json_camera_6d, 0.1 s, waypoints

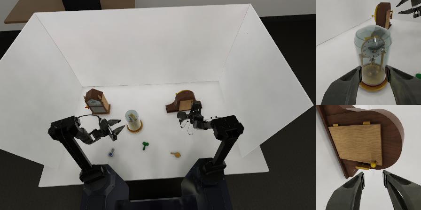R 231 9 1108, 3 -52 86, -1 -86 -52, 29. L -229 119 1063, 78 -37 51, 60 68 -42, 39. Camera 1092, -2 -53 -85
{"right": {"position": [0.231, 0.009, 1.108], "rotation": [-1.000, -0.009, 0.027, -0.006, -0.856, -0.518], "gripper": 0.029}, "left": {"position": [-0.229, 0.119, 1.063], "rotation": [0.198, -0.631, -0.750, 0.600, 0.684, -0.416], "gripper": 0.039}}

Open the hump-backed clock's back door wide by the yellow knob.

{"right": {"position": [0.231, -0.003, 1.125], "rotation": [-1.000, -0.013, 0.028, -0.004, -0.852, -0.524], "gripper": 0.029}, "left": {"position": [-0.228, 0.119, 1.062], "rotation": [0.193, -0.631, -0.751, 0.608, 0.678, -0.414], "gripper": 0.039}}
